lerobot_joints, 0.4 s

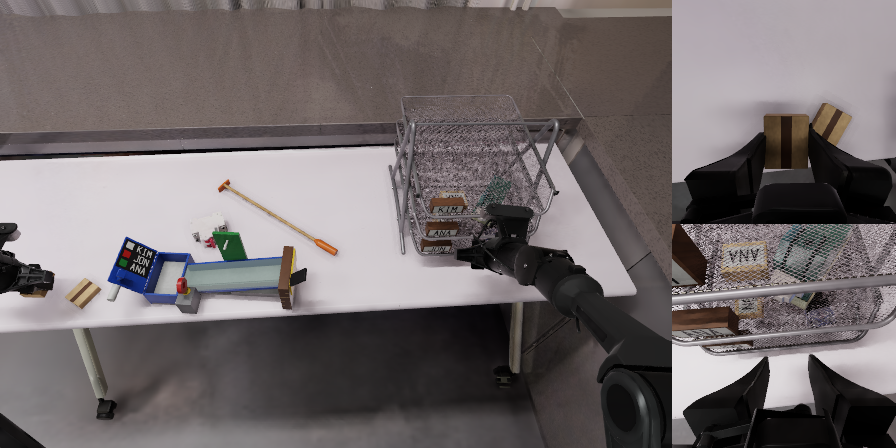R joints -6 91 -51 7 16 -7, 400 -328 104, 61 -4 -79, -8 -100 0, 40. L joints 40 124 -95 -17 57 52, 383 567 63, 27 -5 -96, -7 -100 4, 42. Camera 7 -2 773, 57 -4 -82, -4 -100 1
{"right_j1.pos": -5.9, "right_j2.pos": 90.6, "right_j3.pos": -50.9, "right_j4.pos": 7.4, "right_j5.pos": 15.6, "right_j6.pos": -7.1, "right_grip.pos": 40, "left_j1.pos": 39.6, "left_j2.pos": 123.7, "left_j3.pos": -94.6, "left_j4.pos": -17.3, "left_j5.pos": 56.9, "left_j6.pos": 52.4, "left_grip.pos": 42}

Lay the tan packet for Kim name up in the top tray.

{"right_j1.pos": -4.5, "right_j2.pos": 84.5, "right_j3.pos": -48.6, "right_j4.pos": 16.4, "right_j5.pos": 21.1, "right_j6.pos": 3.2, "right_grip.pos": 41, "left_j1.pos": 28.5, "left_j2.pos": 115.4, "left_j3.pos": -92.2, "left_j4.pos": -27.5, "left_j5.pos": 59.2, "left_j6.pos": 46.6, "left_grip.pos": 36}
